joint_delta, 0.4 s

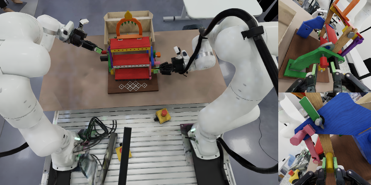R joints 11 11 -10 -150 87 94 -130, 356 -150 84, -5 99 -14, 87 -3 -50, 20. L joints -49 14 52 -121 -68 81 93, 447 168 184, -37 -86 -35, -70 1 71, 34. Camera -193 -21 939, 43 -2 -90, -7 -100 -1

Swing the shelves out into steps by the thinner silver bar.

R502481500481498505500480 L511506505512508484500501
